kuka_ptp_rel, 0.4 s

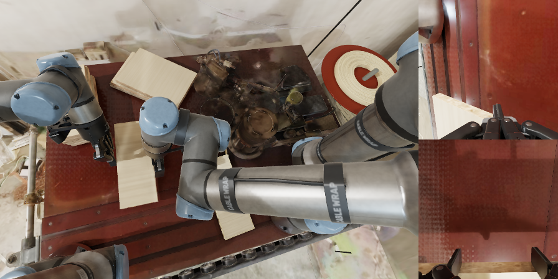R joints -19 -99 -123 -39 93 162, 277 64 82, 0 16 -99, -100 2 0, 88. L joints -92 -95 -119 -90 85 -92, 283 195 100, -57 -7 -82, 82 -1 -57, 0. Camera 88 0 747, 31 -18 -93, -23 -97 11

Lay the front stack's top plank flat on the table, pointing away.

R: PTP_REL {A1 1.72, A2 1.37, A3 -3.36, A4 2.07, A5 -0.30, A6 1.71}
L: PTP_REL {A1 -1.65, A2 0.95, A3 -2.46, A4 1.67, A5 -0.94, A6 -1.37}
